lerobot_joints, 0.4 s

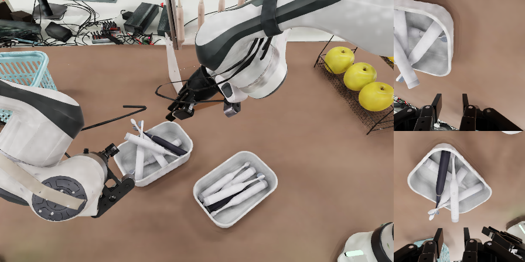R joints 24 4 28 -132 64 156 96, 347 -12 238, -1 65 -76, -99 12 12, 32. L joints -15 -4 -58 -151 57 133 20, 253 192 153, 63 18 -75, -57 77 -29, 35. Camera -111 -69 769, 59 -1 -80, -2 -100 0
{"right_j1.pos": 24.0, "right_j2.pos": 4.2, "right_j3.pos": 28.5, "right_j4.pos": -131.6, "right_j5.pos": 63.9, "right_j6.pos": 155.8, "right_j7.pos": 96.3, "right_grip.pos": 36, "left_j1.pos": -14.6, "left_j2.pos": -4.3, "left_j3.pos": -57.8, "left_j4.pos": -151.5, "left_j5.pos": 57.3, "left_j6.pos": 132.9, "left_j7.pos": 19.7, "left_grip.pos": 39}

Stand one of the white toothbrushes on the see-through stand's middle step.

{"right_j1.pos": 24.0, "right_j2.pos": 4.2, "right_j3.pos": 28.5, "right_j4.pos": -131.6, "right_j5.pos": 63.9, "right_j6.pos": 155.8, "right_j7.pos": 96.3, "right_grip.pos": 36, "left_j1.pos": -15.1, "left_j2.pos": 4.9, "left_j3.pos": -58.5, "left_j4.pos": -148.2, "left_j5.pos": 65.3, "left_j6.pos": 126.4, "left_j7.pos": 15.0, "left_grip.pos": 39}
